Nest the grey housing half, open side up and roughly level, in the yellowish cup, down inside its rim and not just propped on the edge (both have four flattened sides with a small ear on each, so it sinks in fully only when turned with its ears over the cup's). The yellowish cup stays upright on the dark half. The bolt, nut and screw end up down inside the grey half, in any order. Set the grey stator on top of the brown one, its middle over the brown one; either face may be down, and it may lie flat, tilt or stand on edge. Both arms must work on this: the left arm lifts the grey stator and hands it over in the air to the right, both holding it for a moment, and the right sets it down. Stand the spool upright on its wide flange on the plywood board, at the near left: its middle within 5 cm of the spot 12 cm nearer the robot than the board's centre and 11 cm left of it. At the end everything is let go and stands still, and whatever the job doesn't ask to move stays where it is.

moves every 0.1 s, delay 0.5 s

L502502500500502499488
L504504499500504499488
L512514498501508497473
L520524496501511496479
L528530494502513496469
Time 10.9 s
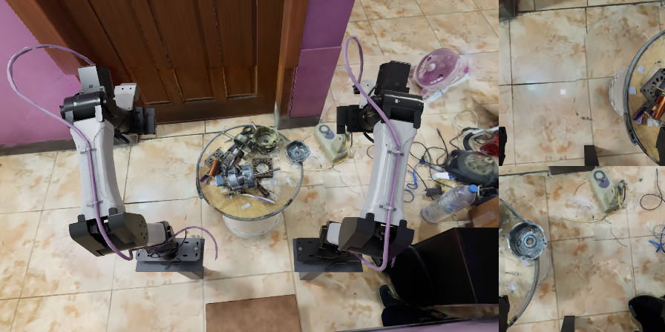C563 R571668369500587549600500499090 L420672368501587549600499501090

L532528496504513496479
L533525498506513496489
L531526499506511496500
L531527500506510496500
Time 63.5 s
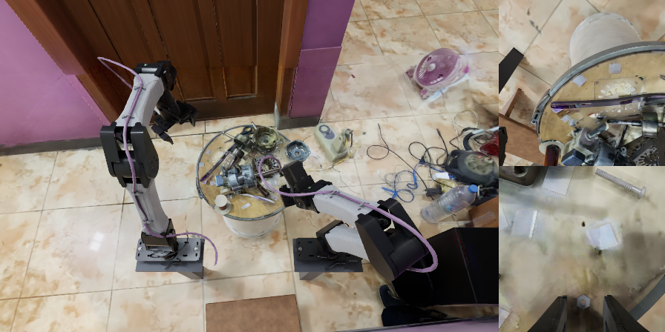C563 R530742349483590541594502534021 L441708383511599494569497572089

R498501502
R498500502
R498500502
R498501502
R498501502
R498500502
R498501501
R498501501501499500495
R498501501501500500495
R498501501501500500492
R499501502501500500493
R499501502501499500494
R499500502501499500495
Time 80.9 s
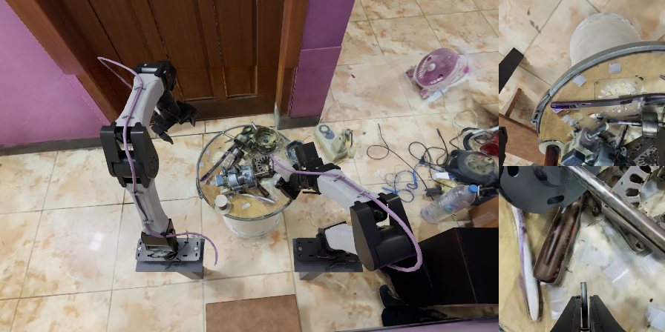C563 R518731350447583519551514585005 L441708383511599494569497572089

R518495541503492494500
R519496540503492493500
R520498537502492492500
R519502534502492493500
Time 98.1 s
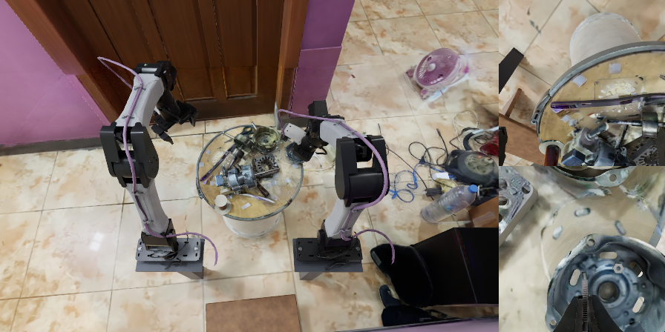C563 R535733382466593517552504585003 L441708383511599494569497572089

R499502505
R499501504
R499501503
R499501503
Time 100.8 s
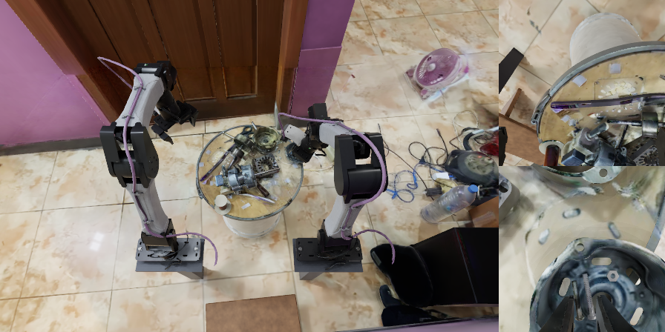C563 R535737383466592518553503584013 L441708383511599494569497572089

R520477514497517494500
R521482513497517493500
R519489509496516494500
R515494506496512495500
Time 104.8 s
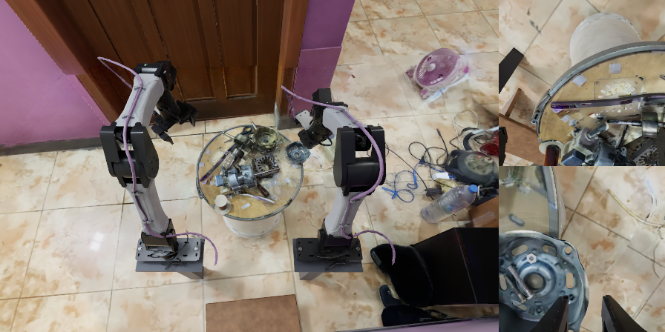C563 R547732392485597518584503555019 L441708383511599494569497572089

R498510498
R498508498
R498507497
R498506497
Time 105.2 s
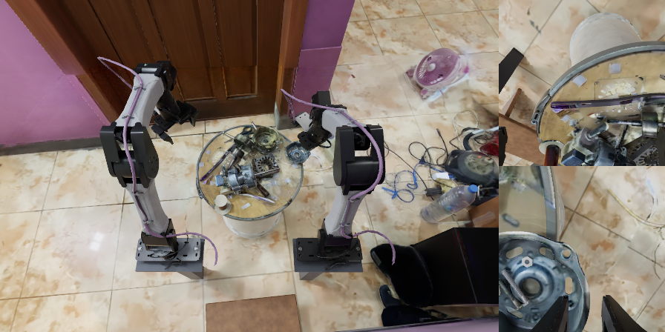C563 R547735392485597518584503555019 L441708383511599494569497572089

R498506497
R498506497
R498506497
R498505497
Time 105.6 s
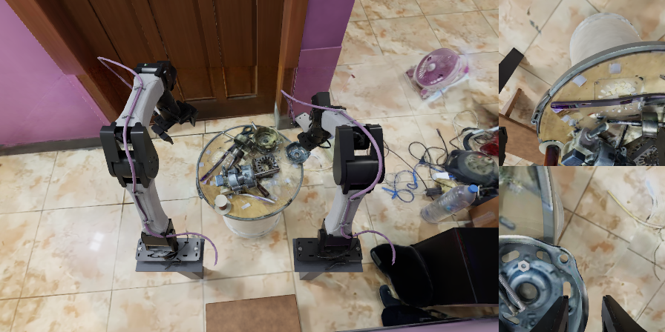C563 R547736392485597519584503555019 L441708383511599494569497572089

R498505498
R498505498
R498505498
R498505497
R498504497
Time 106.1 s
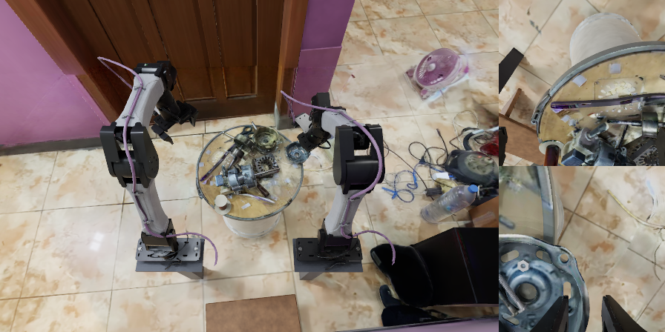C563 R547736392485597519584503555019 L441708383511599494569497572089

R498504498
R498504498
R498504498
R498504498
R498504498
R497505496499498500500
R497506496
R498504497
R498502499
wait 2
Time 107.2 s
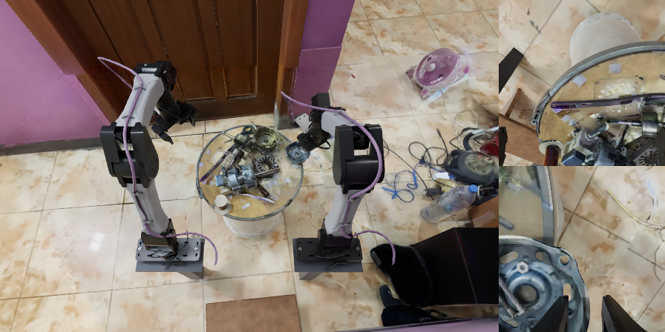C563 R547737392484597519583503555019 L441708383511599494569497572089

R500498501
R501497502
R501497502
R501497502
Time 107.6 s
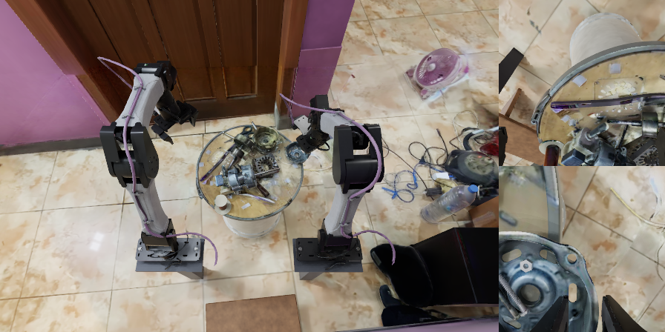C563 R547738391484597518583503556019 L441708383511599494569497572089

R501497502
R501497502
R501496502
R501497502
R501497502
R501498501
R500498501
R500498501
R500498501
R501498501
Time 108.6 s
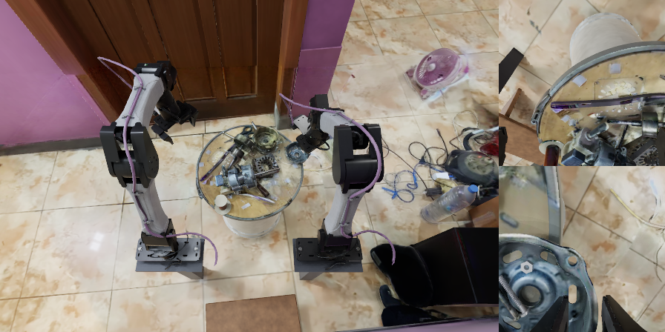C563 R547738391484597518583503556019 L441708383511599494569497572089

R501498501
R500498501
R500498501
R500498501
R500498501
R500498501501501501481
R500498501501501501481
R500498501501501501494
R500498501
R500498501
hold
R500498501
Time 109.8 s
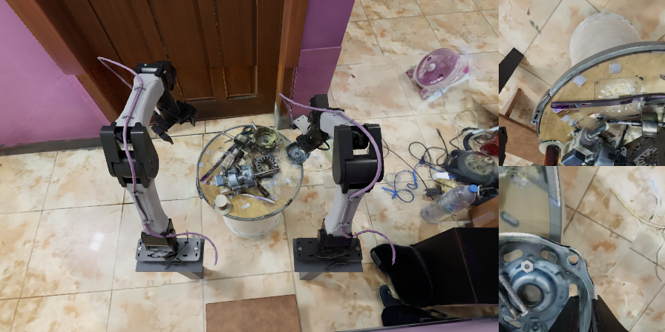C563 R546738391484597518582503557005 L441708383511599494569497572089

R500498501
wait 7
R499496501
R500494501
R500484500500502500498
R500475500499503500498
R500460501498507500498
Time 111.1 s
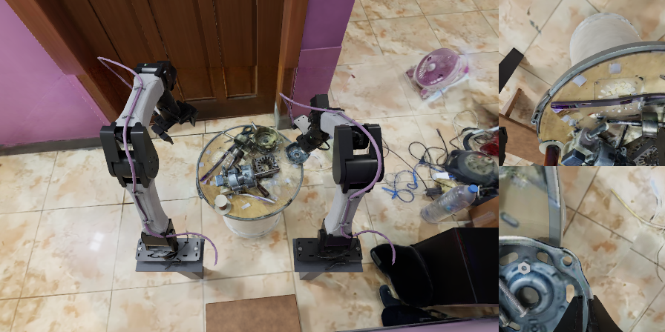C563 R547738391484597518583503556003 L441708383511599494569497572089

R500449502498510500498
R497446501497513499498
R495449497495515497498
R485459498494515494498
R476466499494515491498
R469476503496513488498
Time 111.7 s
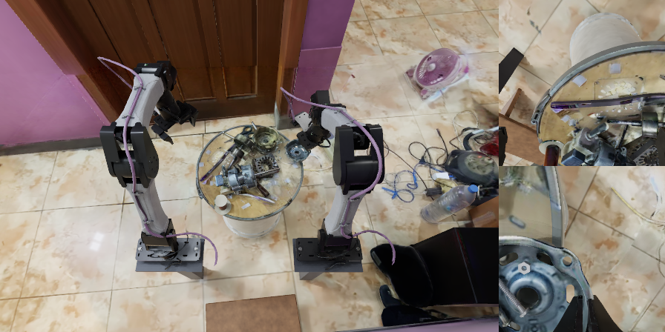C563 R547732392484597517585505553003 L441708383511599494569497572089

R468486506496513486498
R482500503495510487498
R484505504496509485498
R485504506498507484498
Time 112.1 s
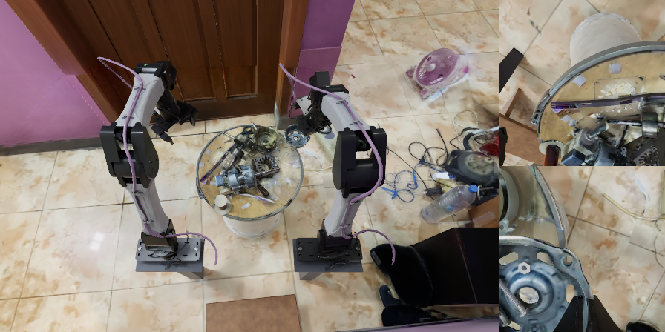C563 R544716396487597520591504541003 L441708383511599494569497572089

R488501509500505486498
R485502508502503486498
R489504505501502486498
R491505507501502486498
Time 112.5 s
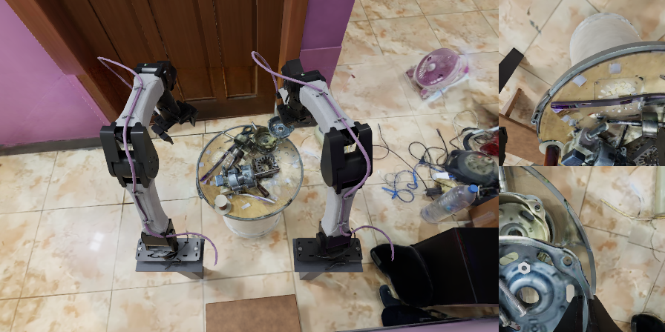C563 R531710399496598521594497534003 L441708383511599494569497572089

R494505506501501489498
R498507503501501490498
R501508501501501490498
R499508502501501491498
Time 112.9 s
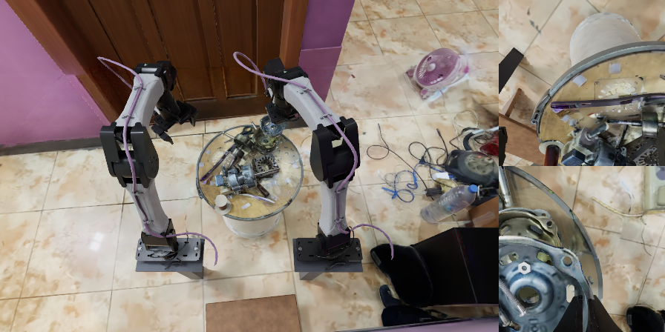C563 R525710402506598521594488531003 L441708383511599494569497572089

R499512501500500491498
R499513501500500492498
R501512501501500493498
R501511501501500493498
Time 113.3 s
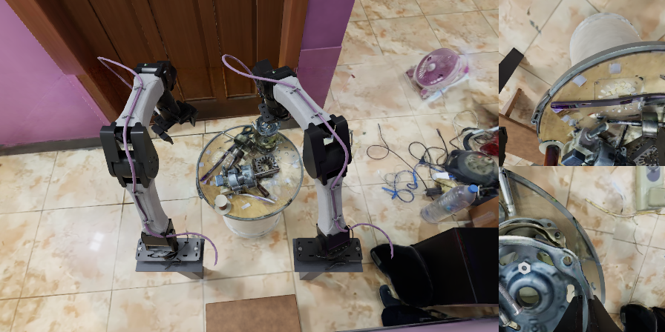C563 R522711403512597523594481530003 L441708383511599494569497572089

R502513501501500493498
R502510501501500493498
R502509501500500494498
R502508501500500494498
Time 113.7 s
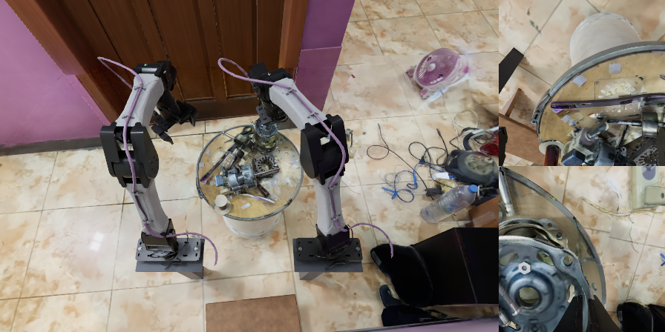C563 R521712403515596523593478530003 L441708383511599494569497572089

R502508501500499494498
R502508501500499494498
R502508501500499494498
R502508501500499494498
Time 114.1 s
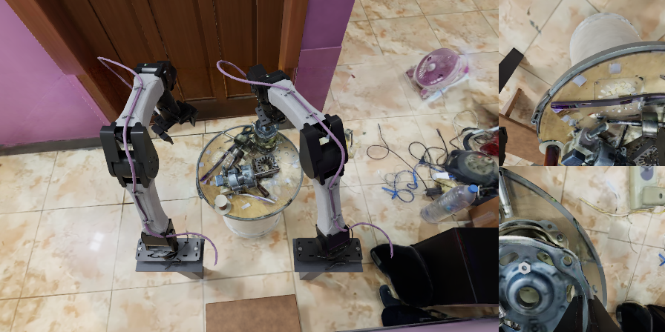C563 R520714403516596523593477529003 L441708383511599494569497572089

R502508501500499494498
R502508500500499494498
R502507500499499495498
R502506500499500497498
R503503500
R503502500
R503502500
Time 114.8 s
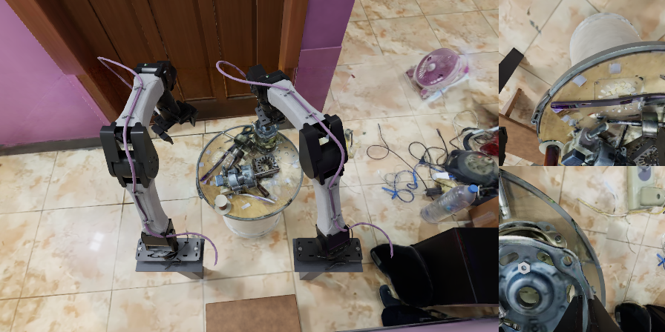C563 R521714403518595524593475529003 L441708383511599494569497572089

R503502500
R503502500
R502502500
R502502500
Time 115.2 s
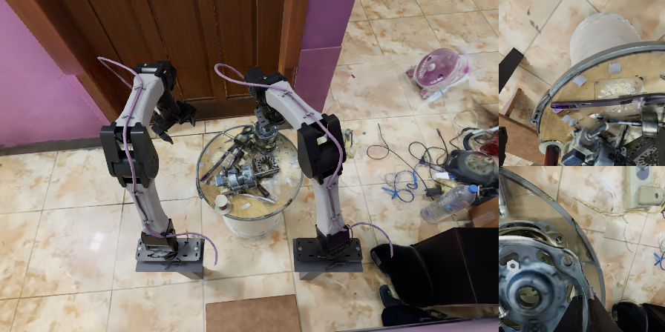C563 R520715403519595524592474529003 L441708383511599494569497572089

R502502500
R501502500
R501501500
hold
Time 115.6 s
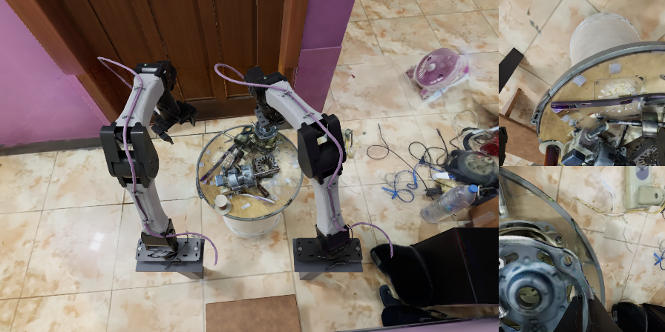C563 R521715403520595524592474529003 L441708383511599494569497572089

hold
hold
hold
R500501499
R500502499
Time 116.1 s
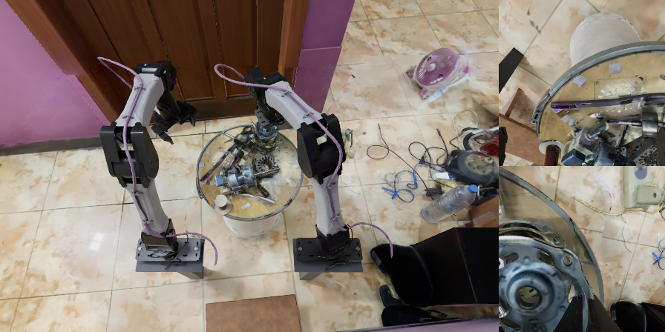C563 R521716403520595523592473529003 L441708383511599494569497572089

R499505498
R497508497
R497507497
R496507498
R495506499
R495507499
R495506498500500502498
R495505499
R496504499
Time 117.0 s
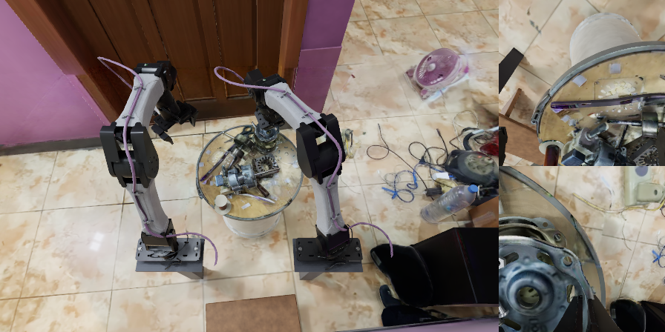C563 R521717402521595523592472529003 L441708383511599494569497572089

R496503499
R496503499
R496503498
R496503498
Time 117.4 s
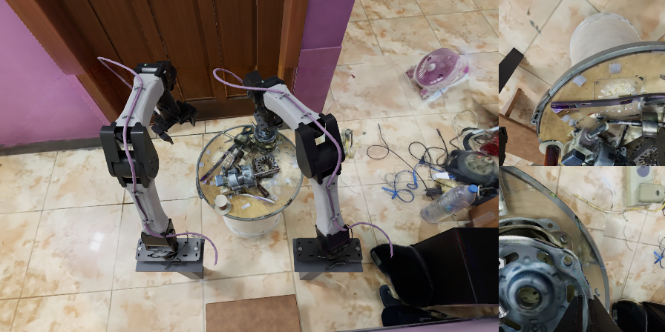C563 R520719402521595523592473529003 L441708383511599494569497572089

R496503498
R496503498
R496502498
R497502498
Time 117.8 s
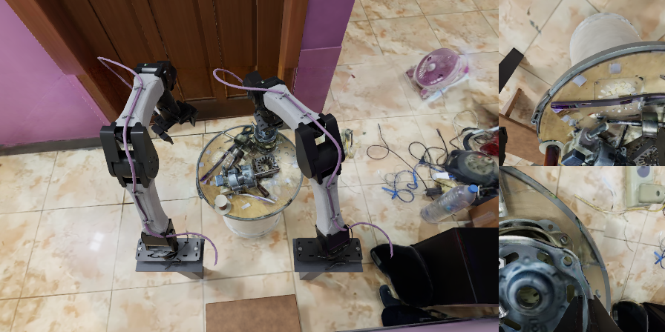C563 R520719402521595523592473529003 L441708383511599494569497572089

R498501499
R498501499
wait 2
R499502499499500502498
R499503499499500504498
R501505500498500507498
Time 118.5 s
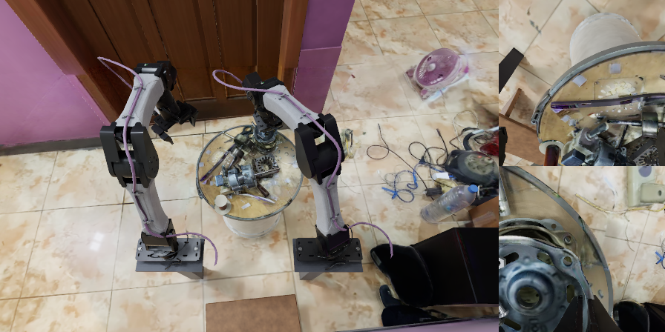C563 R519719402521595523592473529003 L441708383511599494569497572089

R502506500498500509498
R503505501497500511498
R503502503498500512498
R504501502498500513498
R504502502498500513498
R504503502498500513498
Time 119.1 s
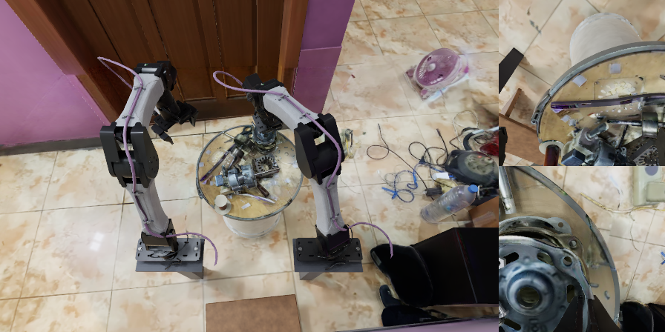C563 R519722401518596521593476530003 L441708383511599494569497572089

R503503502497500512498
R502502500498499510498
R502502500498499509498
R502503499499499507498
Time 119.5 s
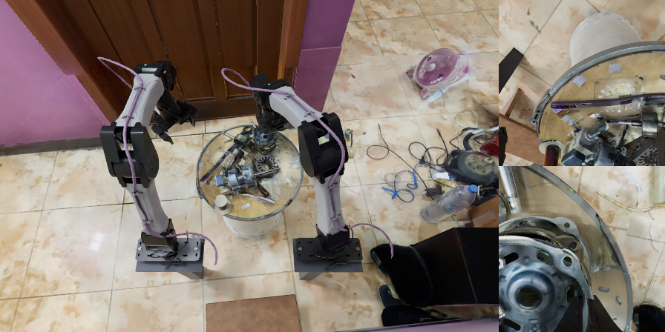C563 R519724401508598518595488529003 L441708383511599494569497572089

R502503499499499506498
R503504499499499505498
R503505498499499503498
R503505498
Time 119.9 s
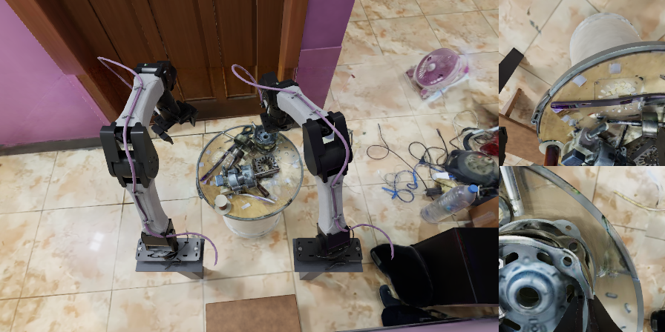C563 R520726401497599514596499528003 L441708383511599494569497572089

R503505498
R504504498
R504503499
R504502499
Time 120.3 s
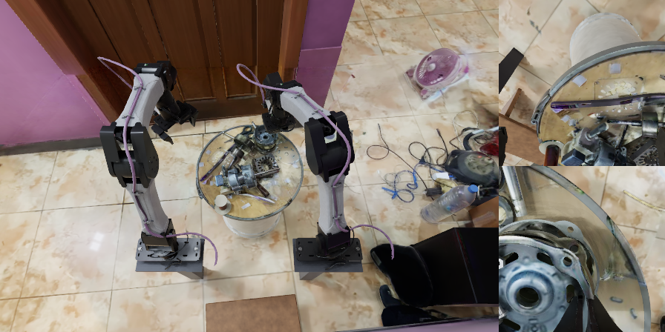C563 R520728401492599513596504527003 L441708383511599494569497572089

R504502499
R504501499
R505501499
R504501499
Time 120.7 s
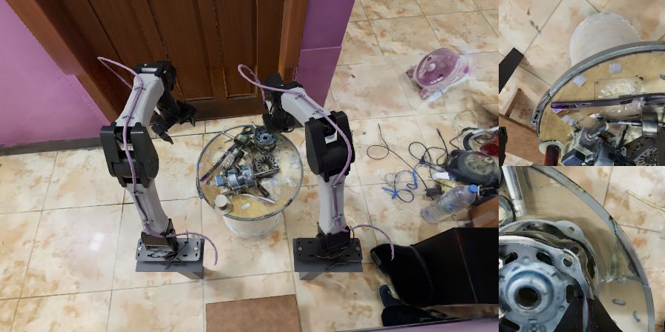C563 R520729401490599513596506527002 L441708383511599494569497572089

R504501499
R504501499
R504501499
R504501499
R504501499
R503501499
R503501499
R503501499
R503501498
R503500499
R503498499
R503498499500499500514
R503498499500499500513
R503498499500500500510
R501495501
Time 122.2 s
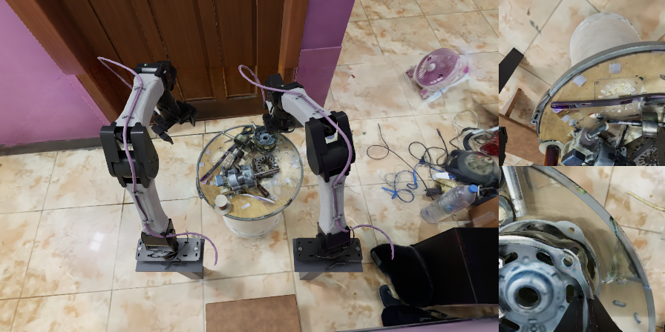C563 R520729401490599513596506528002 L441708383511599494569497572089

R501494501
R501494501
R501492501
R501490501
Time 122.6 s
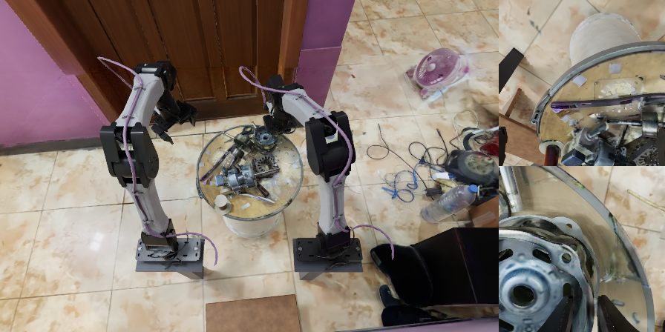C563 R521730401490599512596506529014 L441708383511599494569497572089

R500485501
R501480501
R500473501
R500466502
R501460503
R501455502
R506452499
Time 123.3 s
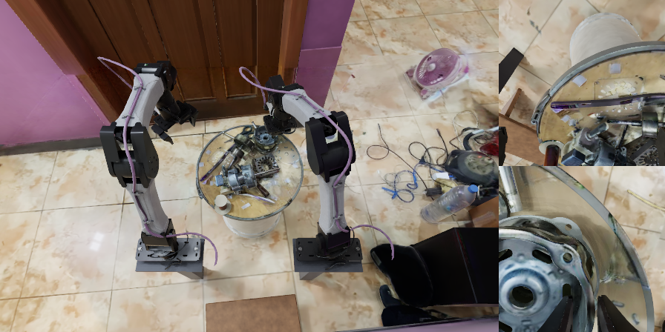C563 R521730401490599512596506529014 L441708383511599494569497572089

R511449496
R517450493
R521452492
R520463491
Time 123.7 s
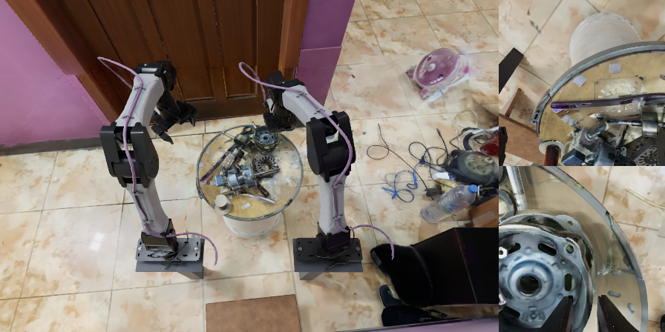C563 R521726401491599512596506529014 L441708383511599494569497572089

R515472493
R510479494
R508484494
R506486493
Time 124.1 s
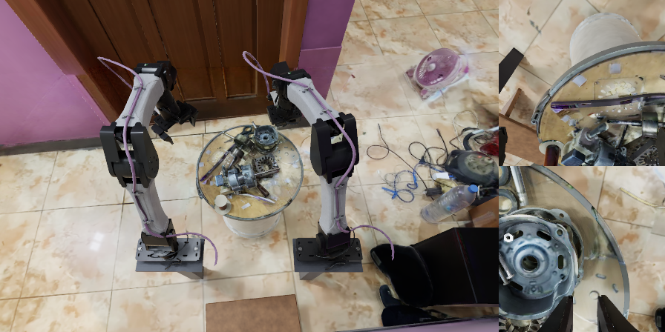C563 R525717401491599512596505528014 L441708383511599494569497572089

R507487494
R506487495
R505486496502500502500
R501485498503500502500
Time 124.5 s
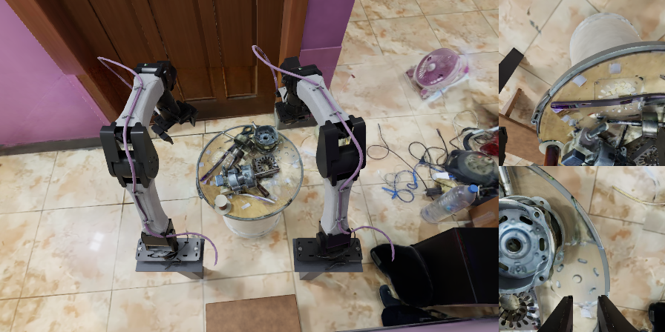C563 R530712400492599512596505528014 L441708383511599494569497572089

R499484499503499503500
R498485499503500503500
R498484499503500503500
R498484499503500503500
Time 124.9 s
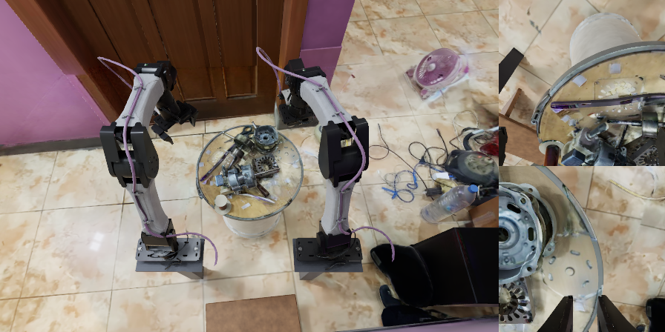C563 R533713398492599510596504528014 L441708383511599494569497572089

R497484499503500503500
R497484499503500503500
R497484499503500503500
R497484499503500503500
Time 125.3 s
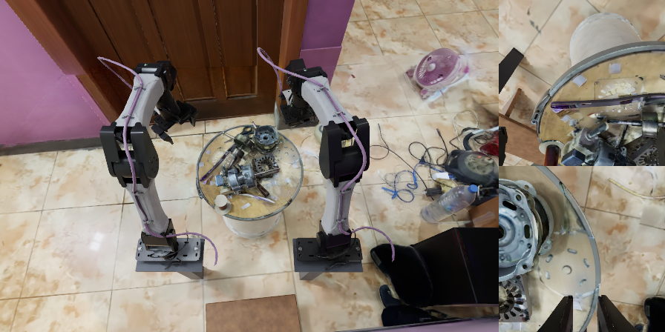C563 R534713398493599510596504528014 L441708383511599494569497572089

R497484499503501503500
R497484499503501503500
R497484499503501503500
R497484499503501503500
R497484499503501503500
R498486499503501503500
R498490499
R499496500
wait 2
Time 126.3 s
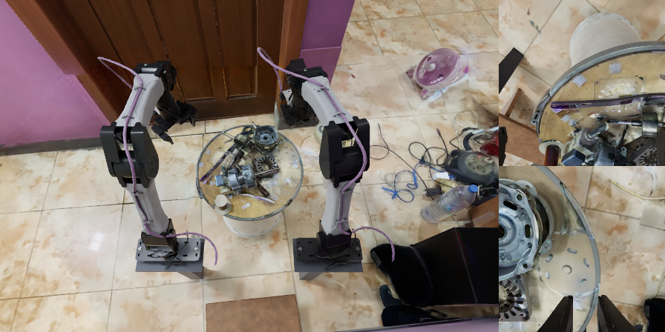C563 R534712398492599511596504529014 L441708383511599494569497572089

hold
hold
hold
hold
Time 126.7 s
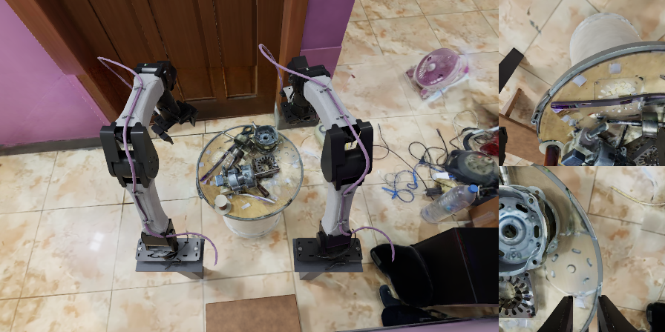C563 R533709398490599514596506529014 L441708383511599494569497572089

done
